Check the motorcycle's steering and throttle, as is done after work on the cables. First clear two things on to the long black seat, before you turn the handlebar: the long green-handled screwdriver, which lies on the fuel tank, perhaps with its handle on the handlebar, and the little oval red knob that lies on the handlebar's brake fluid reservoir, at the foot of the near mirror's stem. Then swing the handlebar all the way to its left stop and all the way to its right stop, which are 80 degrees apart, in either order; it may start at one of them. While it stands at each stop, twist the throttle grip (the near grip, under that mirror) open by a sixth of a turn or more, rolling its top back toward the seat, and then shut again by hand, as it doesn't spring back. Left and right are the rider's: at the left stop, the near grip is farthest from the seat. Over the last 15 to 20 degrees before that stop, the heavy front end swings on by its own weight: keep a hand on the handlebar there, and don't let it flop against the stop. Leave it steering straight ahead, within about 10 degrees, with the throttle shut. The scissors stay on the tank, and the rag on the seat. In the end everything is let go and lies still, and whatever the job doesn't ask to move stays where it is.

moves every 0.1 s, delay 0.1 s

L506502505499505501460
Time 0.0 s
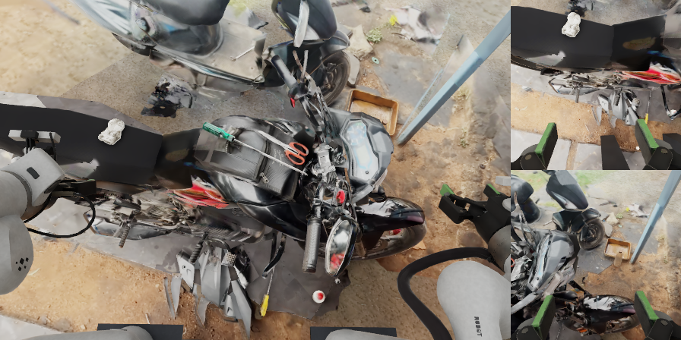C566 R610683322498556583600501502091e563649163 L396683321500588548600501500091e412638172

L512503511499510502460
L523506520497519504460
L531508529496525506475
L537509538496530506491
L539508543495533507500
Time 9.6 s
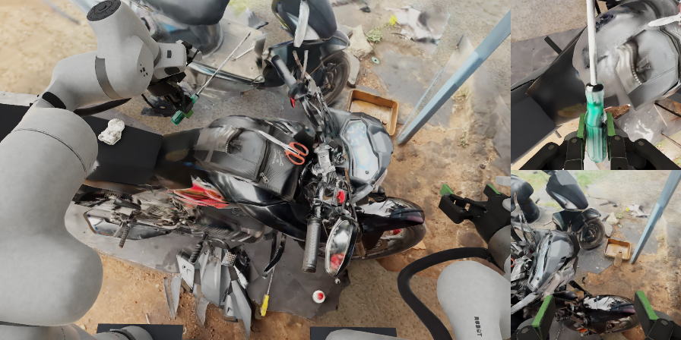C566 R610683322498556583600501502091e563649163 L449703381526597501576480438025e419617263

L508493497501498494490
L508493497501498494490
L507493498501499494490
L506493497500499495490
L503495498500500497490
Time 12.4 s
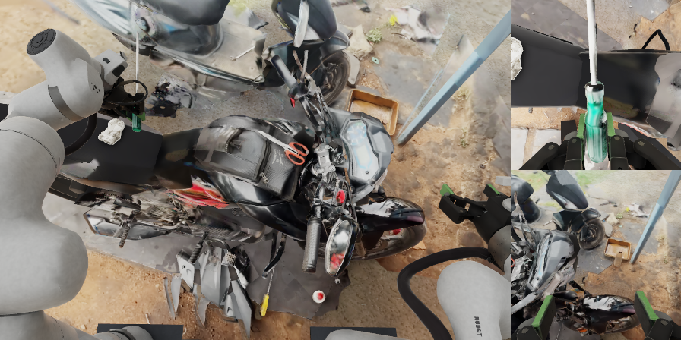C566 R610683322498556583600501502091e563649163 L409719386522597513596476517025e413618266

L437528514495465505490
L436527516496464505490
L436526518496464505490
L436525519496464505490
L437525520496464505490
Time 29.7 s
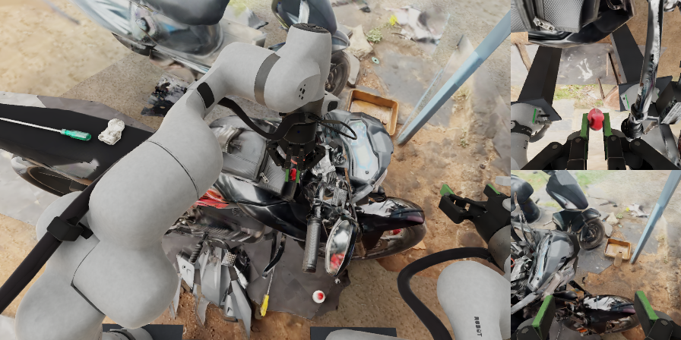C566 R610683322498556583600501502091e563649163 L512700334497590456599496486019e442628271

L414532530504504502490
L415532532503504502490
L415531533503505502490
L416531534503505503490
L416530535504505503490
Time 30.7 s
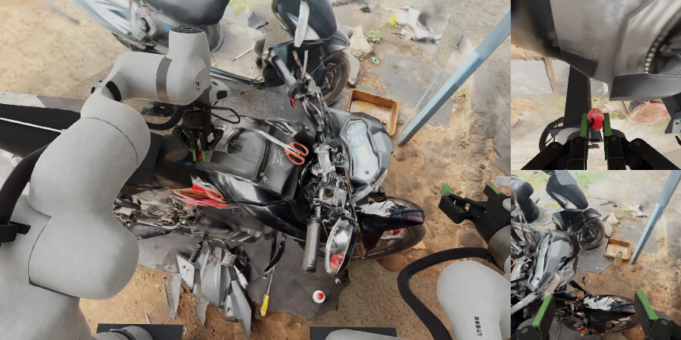C566 R610683322498556583600501502091e563649163 L452724359498592460599496487019e427625276

L417534542502506504490
L417535543502506504490
L417533544501506505490
L418532546501506505490
L417532547501506505490
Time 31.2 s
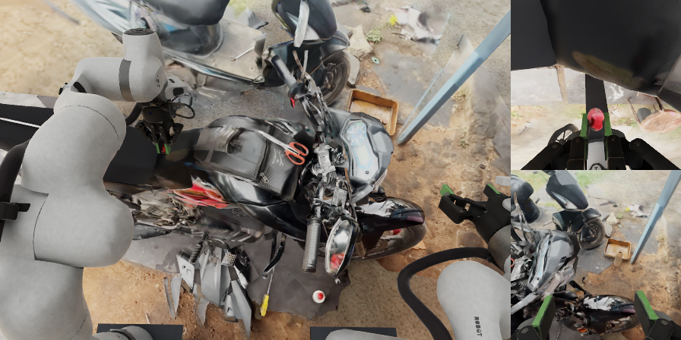C566 R610683322498556583600501502091e563649163 L423737371499592462599496487019e421631285

L422536546501506505490
L426540544500506505490
L446546534500506505490
L464551526499507505490
L482544519499507504490
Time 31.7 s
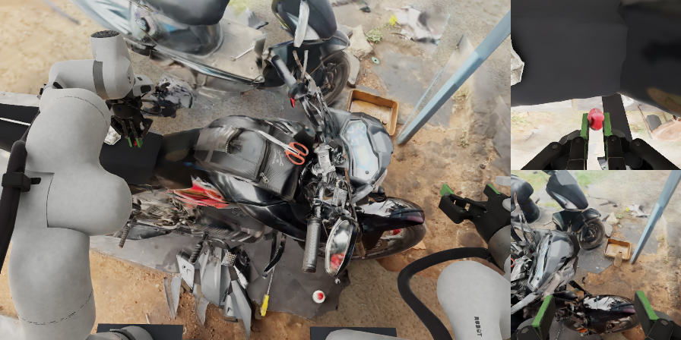C566 R610683322498556583600501502091e563649163 L400752382498593463599497488019e416641296

L492535514499507504490
L496524512499506503490
L495517511500506503490
L494510511500505502490
L494505510500505502490
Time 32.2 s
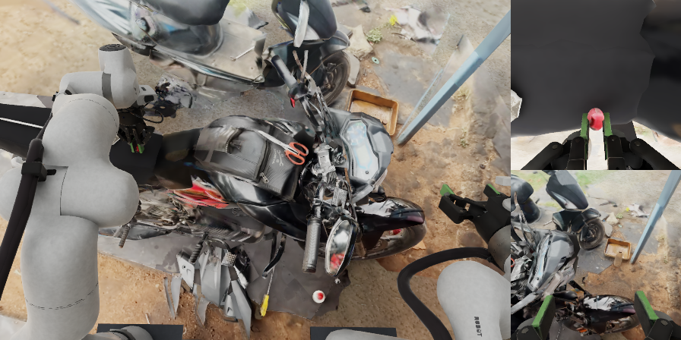C566 R610683322498556583600501502091e563649163 L400762383496593463599498486019e416647301

L494503509500505502518
L495502510500505502518
L495502509500505502518
L495502509500505502509
L495502508499504502500
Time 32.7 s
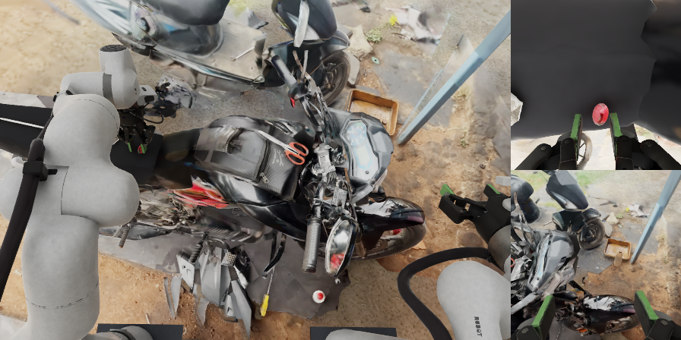C566 R610683322498556583600501502091e563649163 L400762384496593463599498485036e416648301

L495502505499504502500
L495501502499503502500
L496500499
L498498497
L499497497
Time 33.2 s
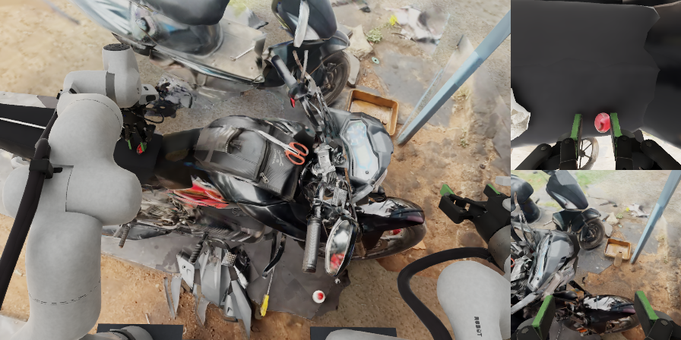C566 R610683322498556583600501502091e563649163 L398764386493593464598500482036e417650302

L500497498
L500497498
L500498498
L500498498
L500498498
L500498498
L500498498
L501498498
L501499498
L501499498
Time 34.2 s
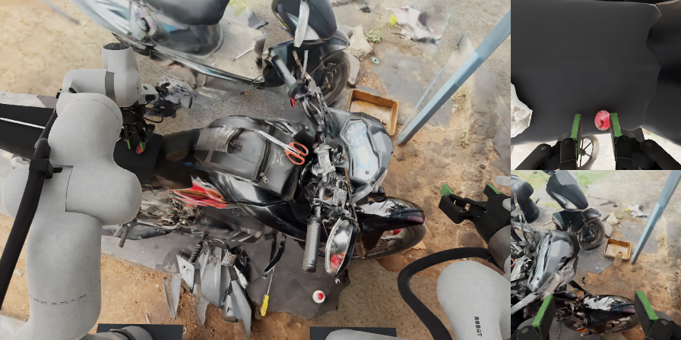C566 R610683322498556583600501502091e563649163 L398763386493593463598500482036e417650302

L501500498
L501500498
L501500498
hold
hold
hold
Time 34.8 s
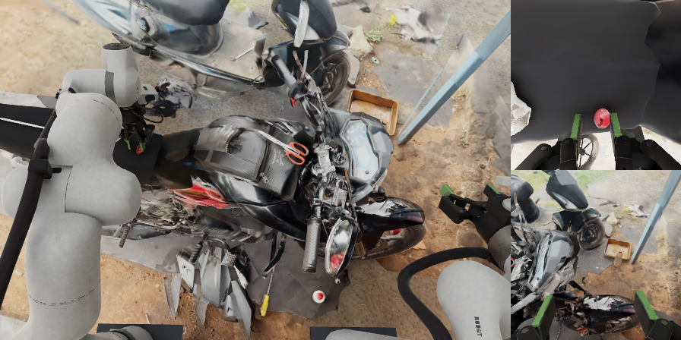C566 R610683322498556583600501502091e563649163 L398763385493593463598500482036e417649302

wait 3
L500490503
L500479505
L502461507
L504446509
L522442497498500497526
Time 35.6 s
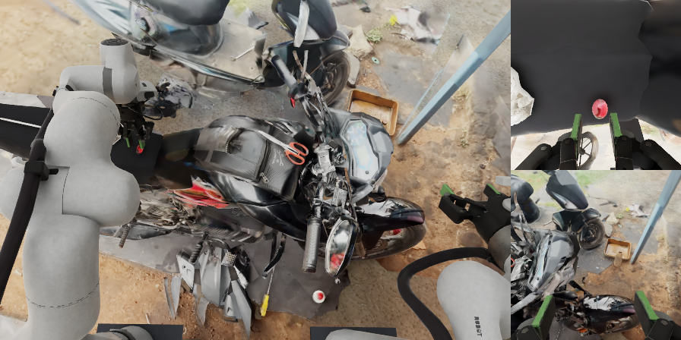C566 R610683322498556583600501502091e563649163 L399755386494593463598499481036e417646300

L539444483496500494526
L555454469495500492525
L566463459495499490512
L572469453495498488500
L574471449494497487500
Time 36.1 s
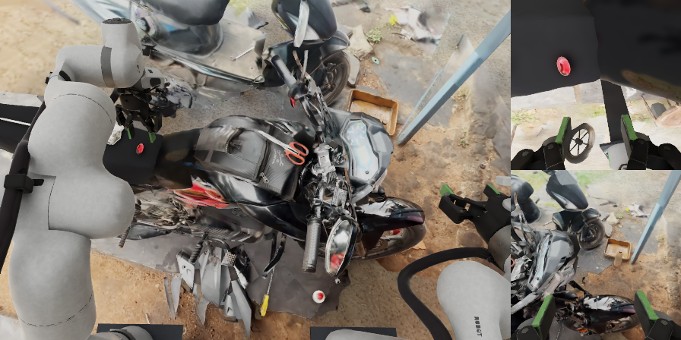C566 R610683322498556583600501502091e563649163 L416737377499591458597491479062e419637291

L573469448494496486500
L572468449494496486500
L572467450495496486500
L572466450495496487500
L572466450494496487500
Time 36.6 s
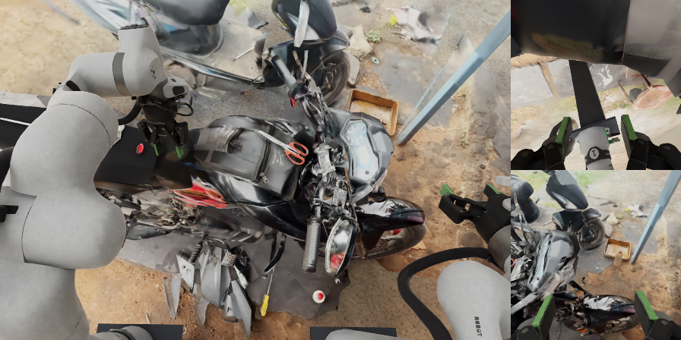C566 R610683322498556583600501502091e563649163 L441725357512586451595476480062e420626279

L572465451494496487500
L571465452494497487500
L571465453494497487500
L571464453494497487500
L571464453494496487500
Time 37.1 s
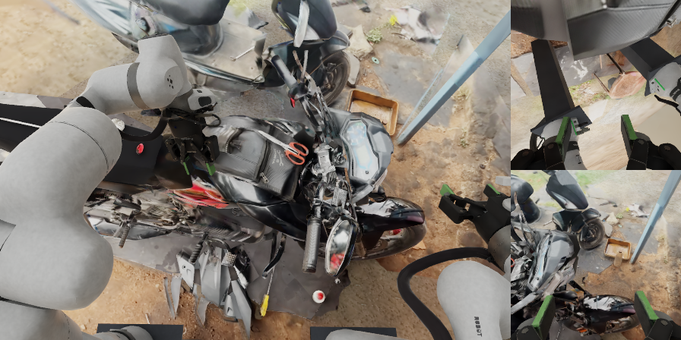C566 R610683322498556583600501502091e563649163 L466714338524580445590461482062e421619267

L570463453494496488500
L570463454494496488500
L570462454494497488500
L570461454493497487500
L570462455493497488500
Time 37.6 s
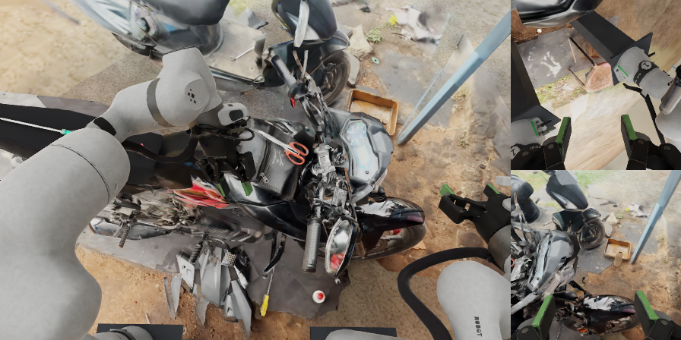C566 R610683322498556583600501502091e563649163 L491702319534572439584447485062e421616258

L570464456493497488500
L568471460495497490500
L566477464496496491500
L555486475497496494500
L544492483498495496500
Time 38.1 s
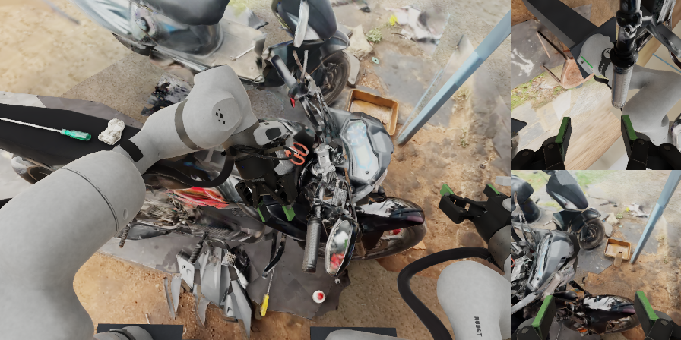C566 R610683322498556583600501502091e563649163 L514693302540564435578438487062e423614252

L528494494498495497500
L518493501498495497500
L512492505498495497500
L510491507499495497500
L510491507499495498500
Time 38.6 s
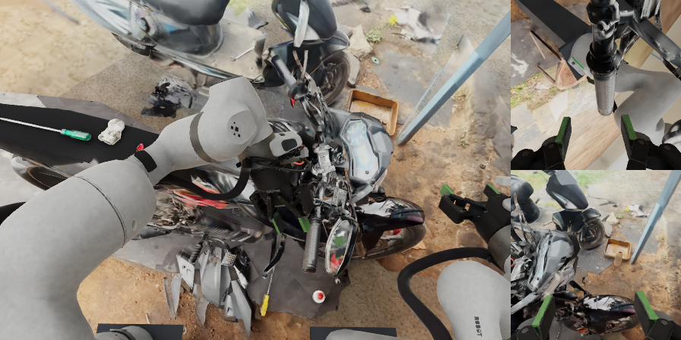C566 R610683322498556583600501502091e563649163 L518694298541564434577438488062e423614251

L510491507499495498500
L508492505499497498500
L505494504
L503496503
L502497503
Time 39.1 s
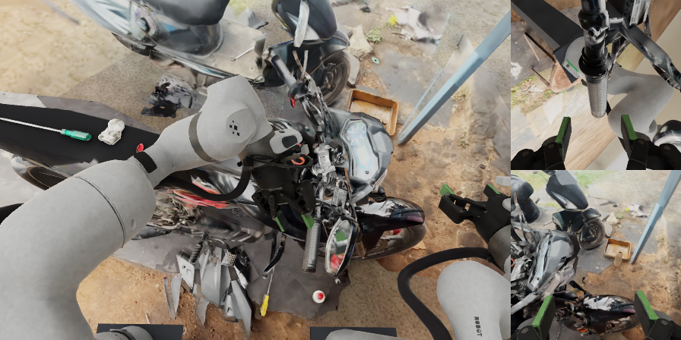C566 R610683322498556583600501502091e563649163 L521692300545562436576436491062e423614251

L502498501
L501500501
L501501500
hold
hold
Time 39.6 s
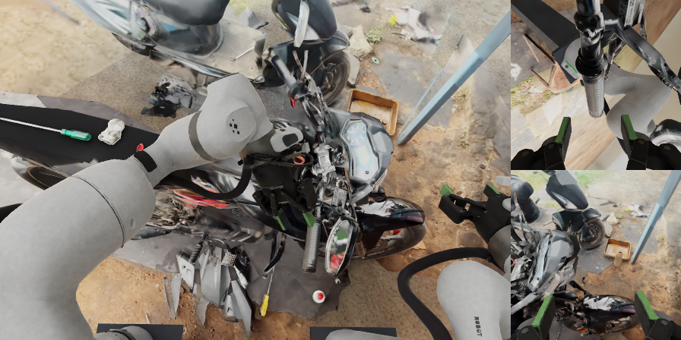C566 R610683322498556583600501502091e563649163 L521692300545562436576436491062e424614251

hold
L504506495
L509511490499500501500
L515520481500500502500
L519527475500499504500
L519529473501500508500
L517527474501500511500
L512523480502501514500
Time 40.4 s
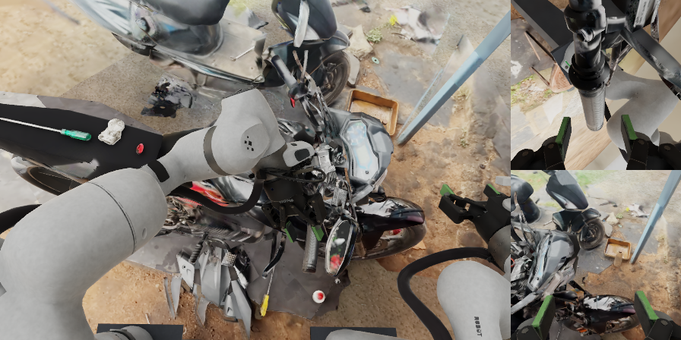C566 R610683322498556583600501502091e563649163 L528698292541564435580440492062e425614251

L506521486504502516500
L501519491505503517500
L500516495505503516500
L500513499505503514500
L500512501504503512500
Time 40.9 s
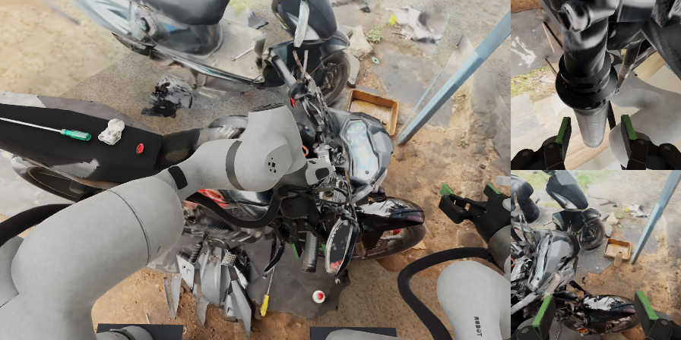C566 R610683322498556583600501502091e563649163 L530703286529572437589455490062e428615251

L499511502504503510500
L498510502503503508500
L497508502503503506500
L497507502502503505500
L496506502502503504500
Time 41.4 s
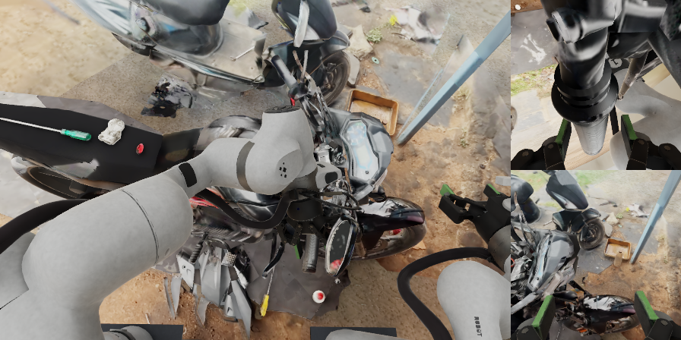C566 R610683322498556583600501502091e563649163 L530705286524574438592461490062e430615252

L496505501502503504500
L496505501502503503500
L497503500502502503500
L498502500
L498501501
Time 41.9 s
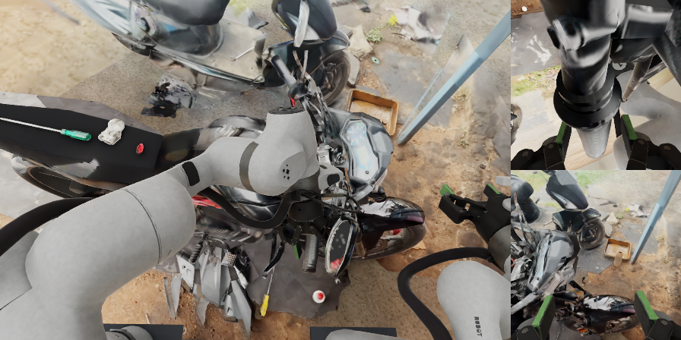C566 R610683322498556583600501502091e563649163 L530706286521576439593464487062e430616252

L498500501
L498500501
hold
hold
hold
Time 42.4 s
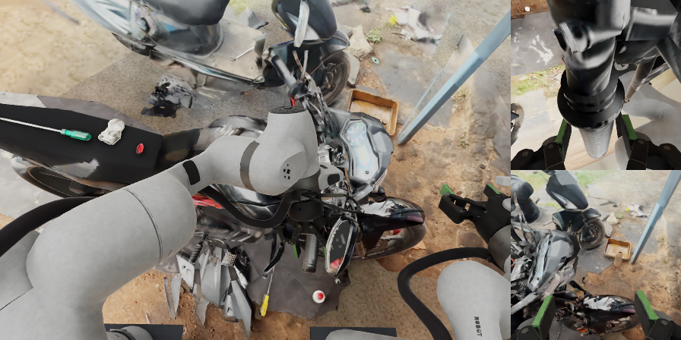C566 R610683322498556583600501502091e563649163 L529706287520576439593465487062e430616253

L500500499500500499460
L500500500500500499460
L500500500500500499460
L500500500500500499460
L501500500500500499470
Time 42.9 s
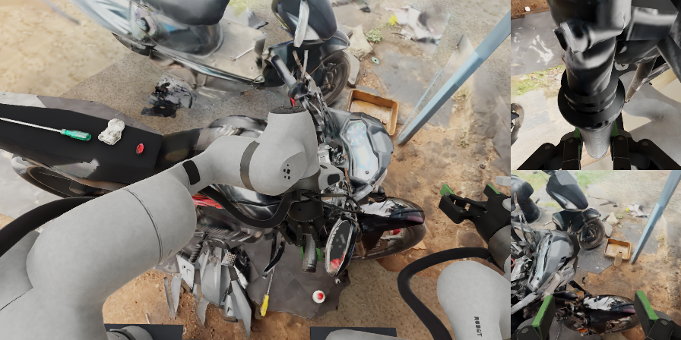C566 R610683322498556583600501502091e563649163 L529706287520577439593465487030e430616253

L500500500500500499470
L500500500500500499470
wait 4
L507498499500500498490
L513495499499500497490
L524491500498496497490
L536487501496491497490
L552482503494485498490
L564477506493480499490
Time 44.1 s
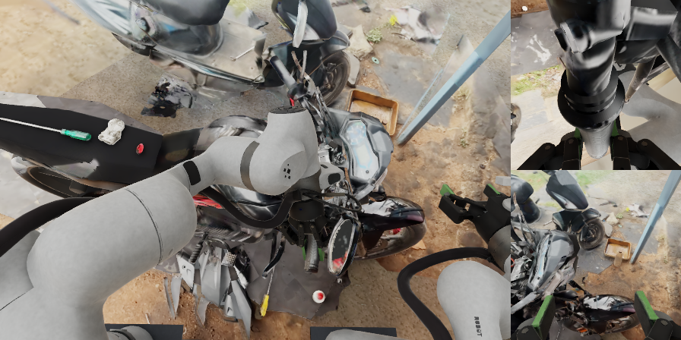C566 R610683322498556583600501502091e563649163 L532705286524575438593464491030e431616253

L571475510492477500490
L573475514491476501490
L570476518491477501490
L566478520491478501490
L557481520492481500490
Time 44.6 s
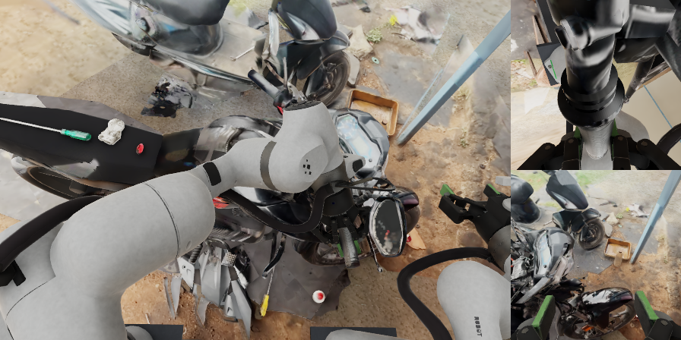C566 R610683322498556583600501502091e563649163 L553698289538571441592466519030e436619257

L550484520493483500490
L540487517494486500490
L534490516495489500490
L528492513496491500490
L524493512496492500490
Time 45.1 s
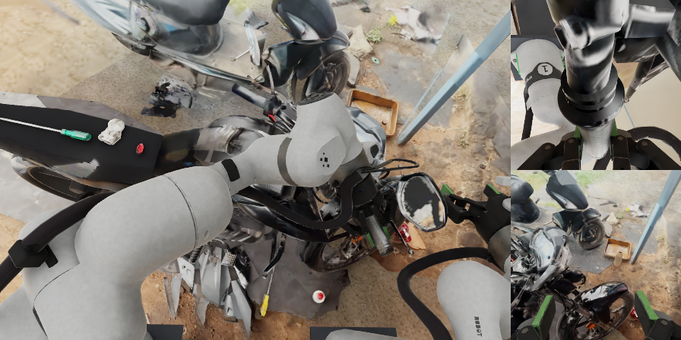C566 R610683322498556583600501502091e563649163 L566693295547568444588469537030e440622261

L522494511496493500490
L521494511497493500490
L520494511497494499490
L520494511498495498490
L519495510499497497490
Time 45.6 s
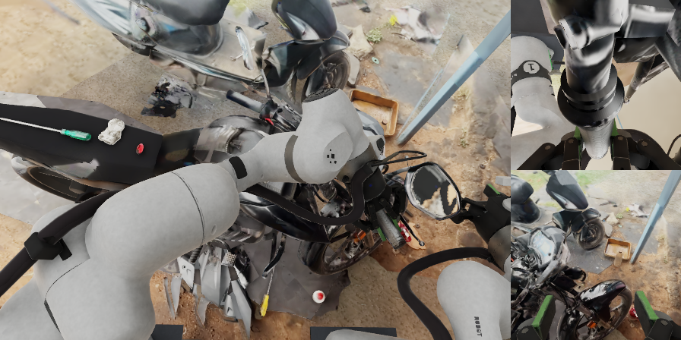C566 R610683322498556583600501502091e563649163 L571692298551566445585470543030e442624263

L518495510500498497490
L517495509500498497490
L517495509500498497490
L512497506499498498490
L508498503499499499490
L508498503
L508498503
L508498503
L508498503
L508498503
L508498503
L508498503
L508498503
L508498503
L508498503
L508498503
L508498503
L508498503
L508498503501497495490
L509498504502496492490
L510497505506494484490
L511497505510491477490
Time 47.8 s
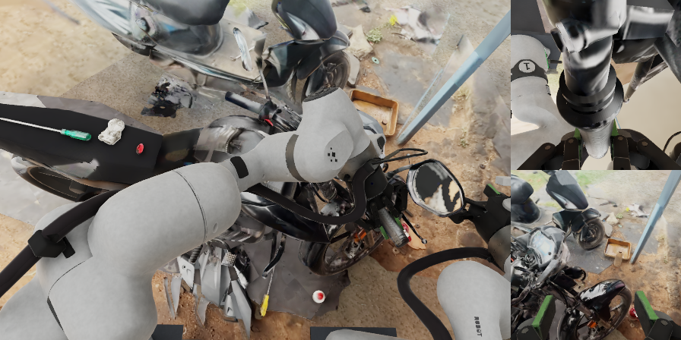C566 R610683322498556583600501502091e563649163 L571692298554564445584468544030e442623262

L512496506513489472490
L512496507515486471490
L512495507516486471490
L511495507515485471490
L511495507515485472490
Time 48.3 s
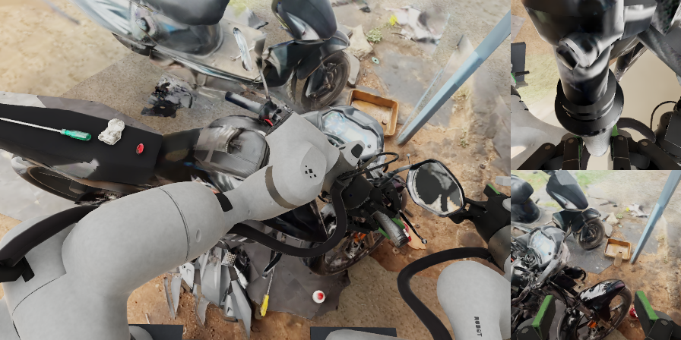C566 R610683322498556583600501502091e563649163 L573690299579545459561434544030e436618256

L510494507514486473490
L510494506513486474490
L509494506512487474490
L509493506512487474490
L508493506512488474490
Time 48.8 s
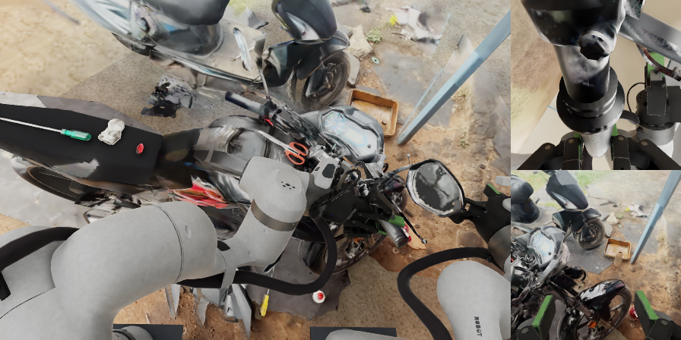C566 R610683322498556583600501502091e563649163 L574689300596517477525411537030e433617253

L508493505511489474490
L508493505511491474490
L507494504509493478490
L507494504507494482490
L507496503504496489490
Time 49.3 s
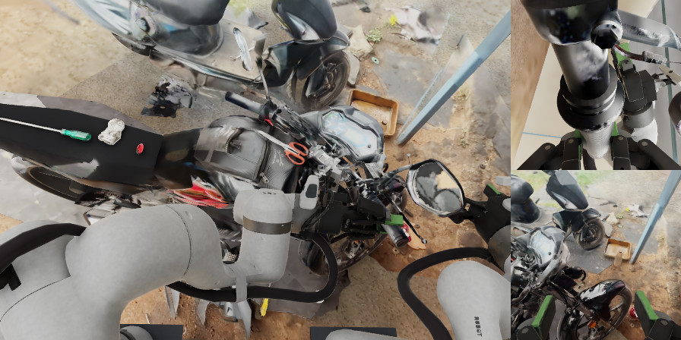C566 R610683322498556583600501502091e563649163 L574687300599490487493404526030e435618255

L507497503502497494490
L507497503500498497490
L507498503500498498490
L507498503500498498490
L507498503500498498490
L507498503500498498490
L507498503500498498490
L507498503500498498490
L507498503500498498490
L507498503
L507498503
L507498503
L507499503498499502490
L507499503496500506490
L507501502492503515490
L507503502489505523490
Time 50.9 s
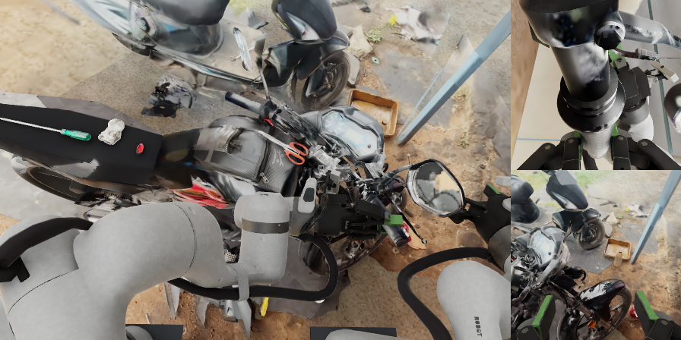C566 R610683322498556583600501502091e563649163 L574687300599489487493404526030e435618256

L507504501487507529490
L506504501486507531490
L506504501487507531490
L506503501487507530490
L505503500487507530490
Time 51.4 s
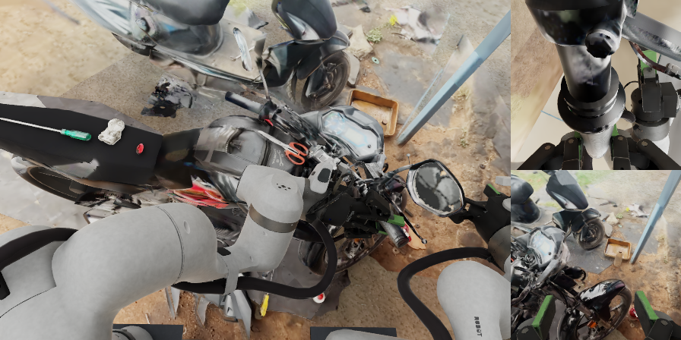C566 R610683322498556583600501502091e563649163 L574689300594524474533415540030e433617253

L505503500488507530490
L504502500488507529490
L504502500488508529490
L504501500487508528490
L503501499486509529490
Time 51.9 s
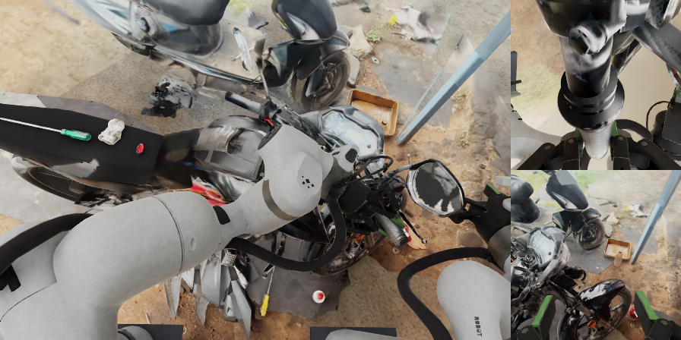C566 R610683322498556583600501502091e563649163 L573691299574553459567441546030e436619256

L503500499486508528490
L503500499486508528490
L504499500489507523490
L505499500491505519490
L500500497494503514490
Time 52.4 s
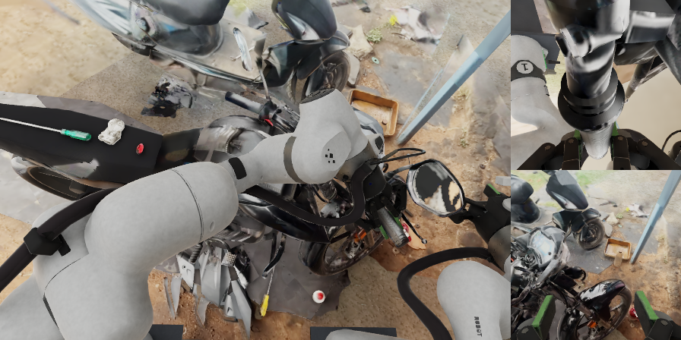C566 R610683322498556583600501502091e563649163 L571692298549566443586474544030e442624265

L495502494496502510490
L486505489497501509490
L477508484498501509490
L464512478500506509490
L451516472502511509490
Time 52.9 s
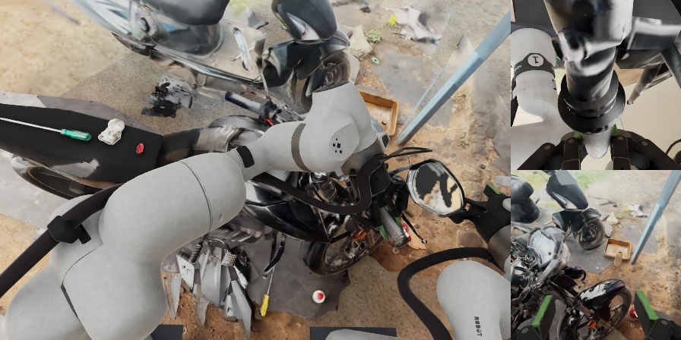C566 R610683322498556583600501502091e563649163 L571692298545566440588479543030e444627267

L434522466504517508490
L419527461507523508490
L407531462509527507490
L401533465510528507490
L399535471510528506490
